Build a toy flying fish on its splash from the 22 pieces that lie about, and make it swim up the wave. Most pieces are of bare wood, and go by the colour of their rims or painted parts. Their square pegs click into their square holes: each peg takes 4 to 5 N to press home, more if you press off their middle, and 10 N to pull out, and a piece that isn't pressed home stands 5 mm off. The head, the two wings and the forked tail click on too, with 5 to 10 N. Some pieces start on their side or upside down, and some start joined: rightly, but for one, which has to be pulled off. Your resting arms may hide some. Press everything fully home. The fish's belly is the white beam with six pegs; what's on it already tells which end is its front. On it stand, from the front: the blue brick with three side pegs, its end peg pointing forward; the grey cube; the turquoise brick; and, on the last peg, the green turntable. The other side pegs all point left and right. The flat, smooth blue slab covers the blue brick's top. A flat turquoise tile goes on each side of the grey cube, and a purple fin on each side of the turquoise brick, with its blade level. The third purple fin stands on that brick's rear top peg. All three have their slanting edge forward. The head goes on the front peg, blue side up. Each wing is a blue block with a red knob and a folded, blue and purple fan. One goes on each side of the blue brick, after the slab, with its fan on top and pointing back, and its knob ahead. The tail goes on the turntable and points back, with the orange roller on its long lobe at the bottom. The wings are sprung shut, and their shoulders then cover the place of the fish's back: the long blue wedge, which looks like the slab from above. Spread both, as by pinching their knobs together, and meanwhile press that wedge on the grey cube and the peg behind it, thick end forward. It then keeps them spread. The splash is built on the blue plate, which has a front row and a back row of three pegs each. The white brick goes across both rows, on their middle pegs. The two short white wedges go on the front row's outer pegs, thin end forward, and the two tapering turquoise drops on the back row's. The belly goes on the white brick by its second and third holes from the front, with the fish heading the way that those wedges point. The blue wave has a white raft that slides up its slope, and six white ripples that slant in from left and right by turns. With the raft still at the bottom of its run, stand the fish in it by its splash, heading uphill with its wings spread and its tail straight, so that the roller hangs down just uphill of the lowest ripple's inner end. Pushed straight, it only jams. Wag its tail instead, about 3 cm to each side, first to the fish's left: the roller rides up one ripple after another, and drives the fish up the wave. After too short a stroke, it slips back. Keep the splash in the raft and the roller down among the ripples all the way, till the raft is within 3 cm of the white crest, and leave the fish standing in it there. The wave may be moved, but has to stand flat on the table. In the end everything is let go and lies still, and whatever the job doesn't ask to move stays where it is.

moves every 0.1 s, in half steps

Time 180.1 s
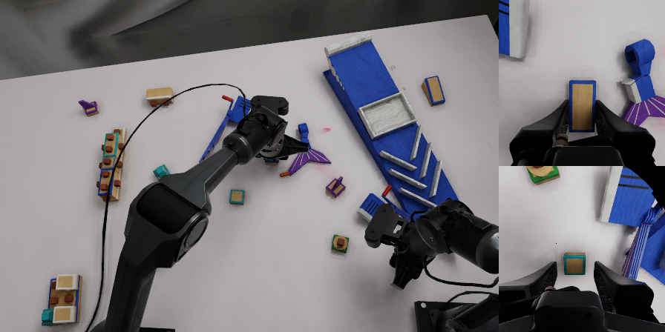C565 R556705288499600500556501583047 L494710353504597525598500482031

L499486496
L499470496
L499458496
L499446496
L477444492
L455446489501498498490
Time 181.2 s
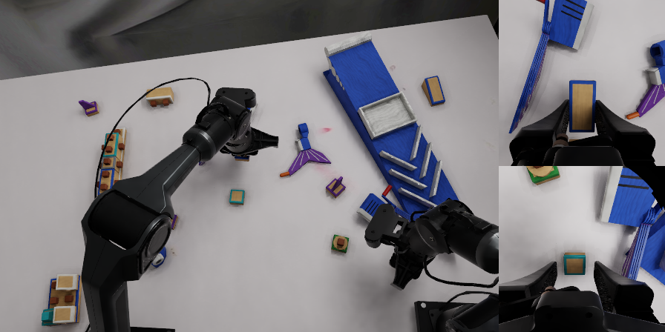C565 R556705288499600500556501583047 L478698350502597525599502486031

L440474485501496498490
L426472480
L445478487
L443478488501498496490
L435480486501496496490
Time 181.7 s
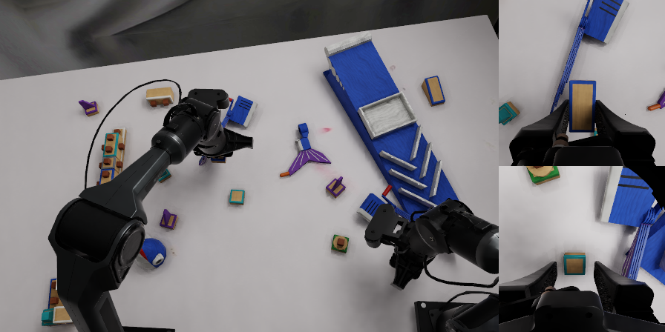C565 R556705288499600500556501583047 L464694347501597524599501489031

L426478480
L445482487
L445482487503498499490
L436482484
L426482480503496499490
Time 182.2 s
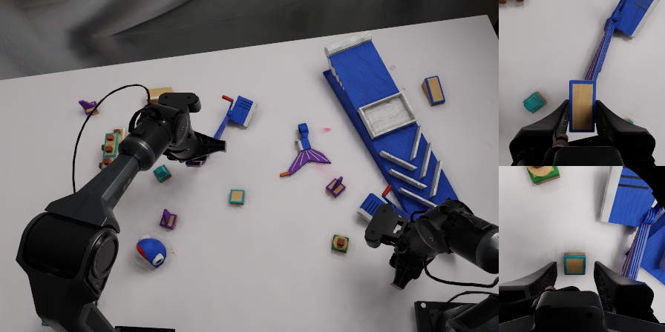C565 R556705288499600500556501583047 L450691345501597525600501491031

L443486486
L443486486
L436484484501498498490
L426482480501498498490
L446486485
